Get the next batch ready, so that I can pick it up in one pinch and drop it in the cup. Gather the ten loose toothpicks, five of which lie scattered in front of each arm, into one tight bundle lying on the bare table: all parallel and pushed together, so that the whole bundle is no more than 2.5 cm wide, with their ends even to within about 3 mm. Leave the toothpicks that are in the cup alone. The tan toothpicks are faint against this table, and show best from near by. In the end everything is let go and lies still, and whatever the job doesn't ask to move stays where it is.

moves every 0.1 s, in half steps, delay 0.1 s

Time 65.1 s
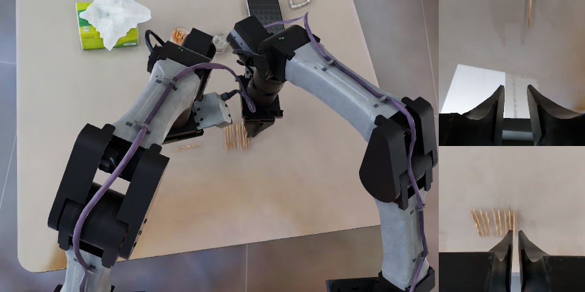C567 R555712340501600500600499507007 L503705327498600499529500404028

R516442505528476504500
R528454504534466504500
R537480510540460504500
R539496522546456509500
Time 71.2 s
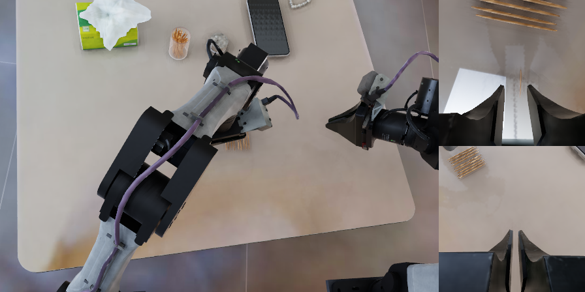C567 R592698342422547541547501588007 L524715330498600500529501404028

L497508490
L498502496
hold
hold
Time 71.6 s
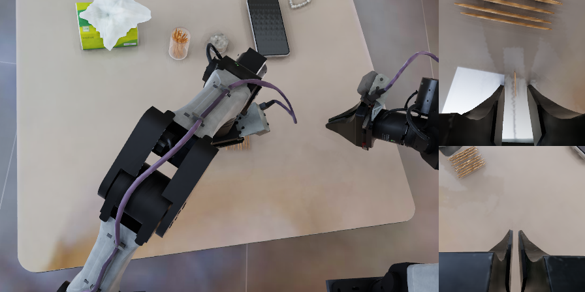C567 R592698342422547541547501588007 L524716329497600499529500404028

hold
hold
L500498500500500500472
L500498500500500500472
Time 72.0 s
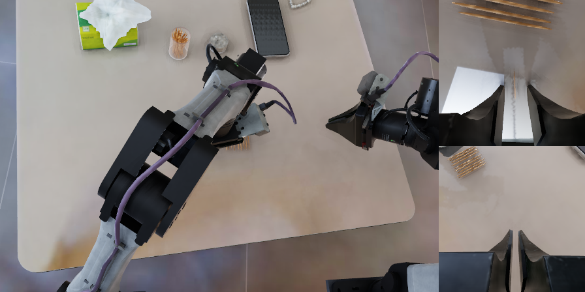C567 R592698342422547541547501588007 L524716329497600499529500404014

L500498500500500500487
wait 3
L500474500
L500450500
L502432502500488500500
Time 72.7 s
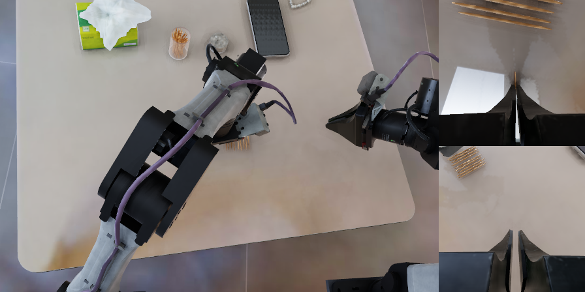C567 R592698342422547541547501588007 L524716328497600498529499404001

L504416504502478498500
L506430504502462498500
L506450498500452500500
L510464501498444502500
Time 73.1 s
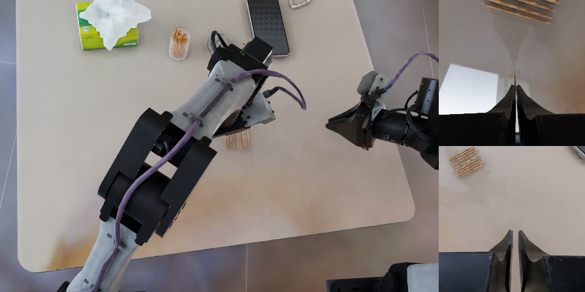C567 R592698342422547541547501588007 L526708330498600500542501409001

L516476505498440502500
L519486509496438502500
L518494505494438502500
L520492505494438502500
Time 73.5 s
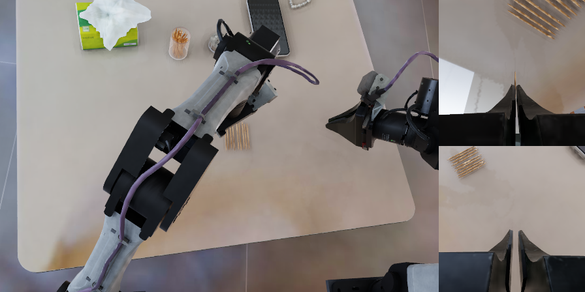C567 R592698342422547541547501588007 L530707332499600500565501424001

L520490507496438502500
L521488509496436502500
L522490507496436502500
L522490507496436502500
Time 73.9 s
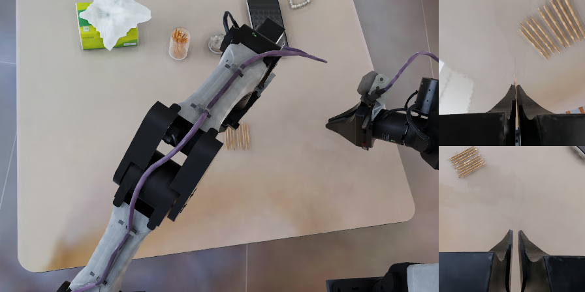C567 R592698342422547541547501588007 L535706334499600500585501447001

L520490507494438502500
L521490509496438502500
L521492509496438502500
L516502505494436504500
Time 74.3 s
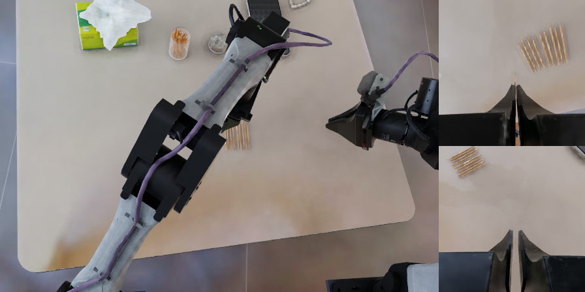C567 R592698342422547541547501588007 L540706336500600500596500473001

L512514503494436504500
L504522500494448504500
L500522500496460502500
L498522500498472502500
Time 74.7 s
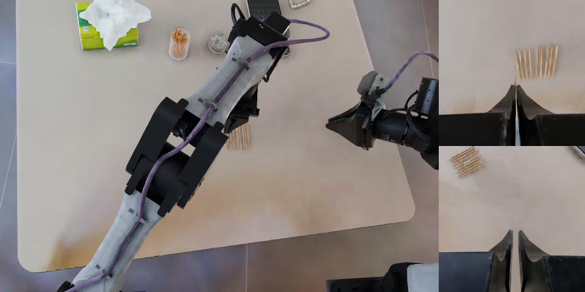C567 R592698342422547541547501588007 L543709336499600498600501498001

L496522502498480502500
L498520506500488500500
L497518510502492500500
L498522508
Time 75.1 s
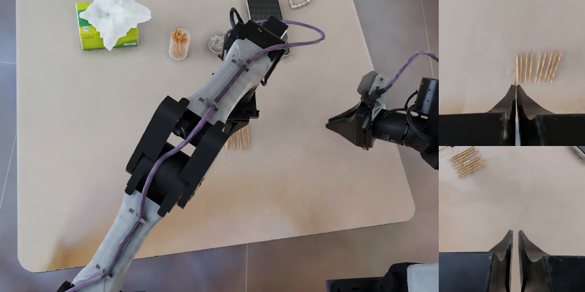C567 R592698342422547541547501588007 L543711336499600497600502505001

L496520508
L496518508
L494518508
L496514508
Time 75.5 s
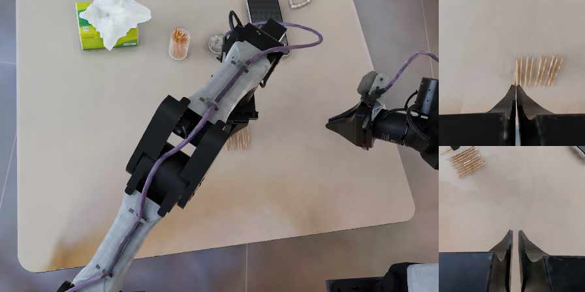C567 R592698342422547541547501588007 L543713336499600497600501506001

L494512506
L494512506
L492512506
L494510506
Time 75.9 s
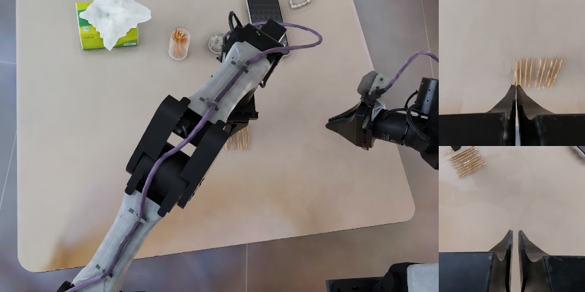C567 R592698342422547541547501588007 L543713336499600497600501506001

L494508504
L494506504
L496502504
L496502504
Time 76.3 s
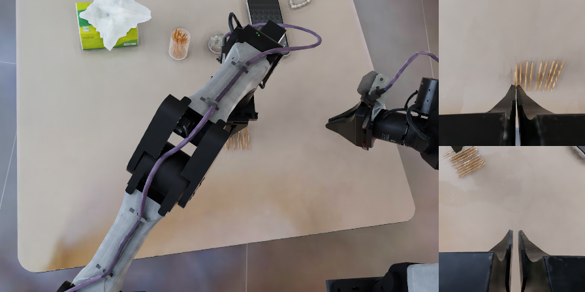C567 R592698342422547541547501588007 L543714336499600497600501506001

L496500504
L496498504
L496498504
L498498502
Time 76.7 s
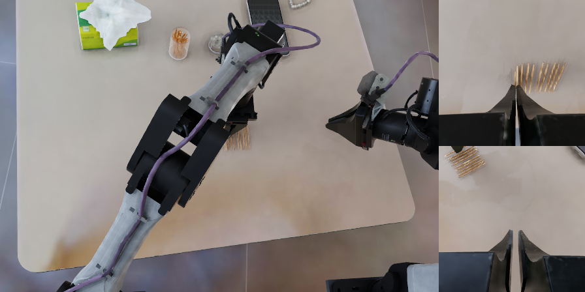C567 R592698342422547541547501588007 L543714336499600497600502506001

hold
hold
hold
L500498500500500498540
L502498500500500498540
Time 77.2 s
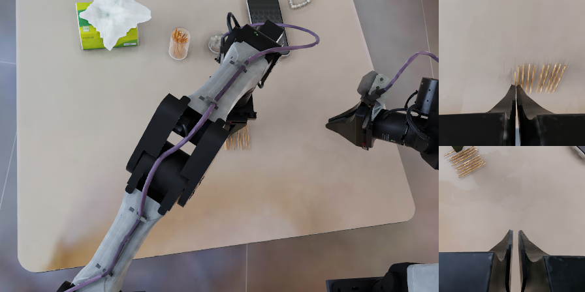C567 R592698342422547541547501588007 L543714336499600497600502507012

L500498500500500500540
L500498500500500500540
L500498500500500500540
L500498500500500500524
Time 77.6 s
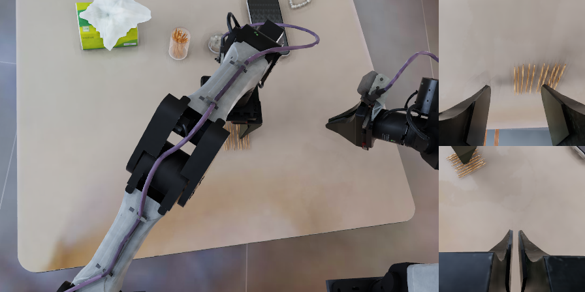C567 R592698342422547541547501588007 L543714336499600497600501507081

L500498500500500500506
hold
hold
hold
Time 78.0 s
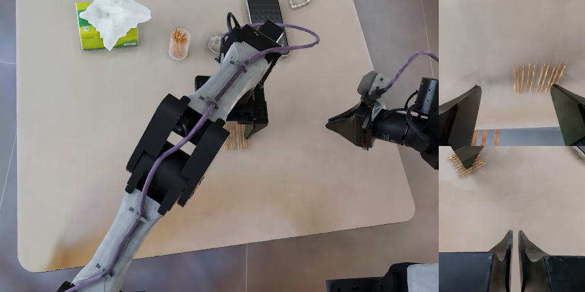C567 R592698342422547541547501588007 L543714336499600497600501507086

hold
L500480500
L500464500
L510460503
L518462505
L526484502
L528508494494502504500
